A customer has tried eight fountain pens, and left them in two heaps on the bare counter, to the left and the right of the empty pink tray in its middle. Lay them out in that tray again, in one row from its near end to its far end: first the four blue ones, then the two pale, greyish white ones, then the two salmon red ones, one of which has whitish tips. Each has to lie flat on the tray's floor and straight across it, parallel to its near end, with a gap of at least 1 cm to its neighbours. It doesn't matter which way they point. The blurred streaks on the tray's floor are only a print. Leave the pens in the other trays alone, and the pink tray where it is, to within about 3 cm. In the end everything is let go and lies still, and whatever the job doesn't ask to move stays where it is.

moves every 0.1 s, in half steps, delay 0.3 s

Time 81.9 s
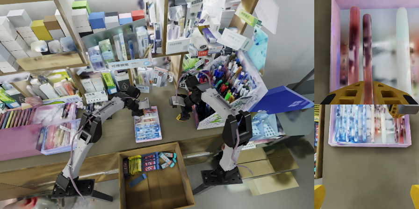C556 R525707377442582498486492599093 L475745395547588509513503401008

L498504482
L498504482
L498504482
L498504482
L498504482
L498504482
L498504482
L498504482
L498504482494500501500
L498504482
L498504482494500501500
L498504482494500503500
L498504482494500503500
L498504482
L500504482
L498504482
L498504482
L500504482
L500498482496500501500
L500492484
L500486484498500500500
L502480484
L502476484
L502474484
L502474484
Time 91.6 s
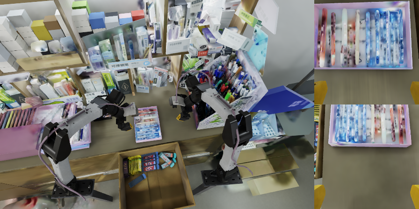C556 R525707377442582498486492599093 L460715367550586510513503401093

L503486506
L501494504
L501494504
L499496504
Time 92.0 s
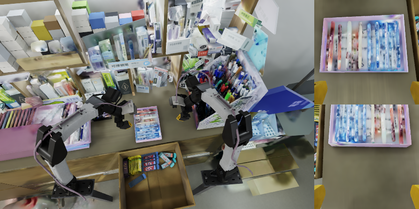C556 R525707377442582498486492599093 L461708367555582513513507401093

L499494504
L500496502
L500496502
L500496502
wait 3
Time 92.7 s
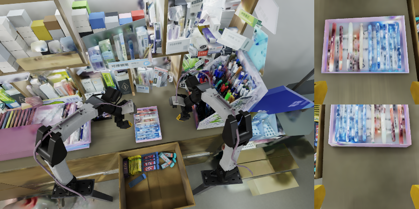C556 R525707377442582498486492599093 L461708367556582513513507401093

hold
hold
hold
hold
